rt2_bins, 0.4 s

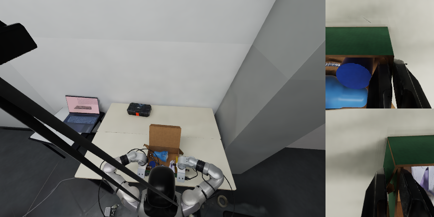R 210 -122 91, -2 0 -100, 8 100 0, 14. L 221 129 92, 0 -1 -100, 5 100 -1, 5. Camera -79 -15 1034, 69 4 -72, 5 -100 0

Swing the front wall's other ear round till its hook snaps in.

0 128 131 128 128 128 129 237 128 128 128 128 128 128 255
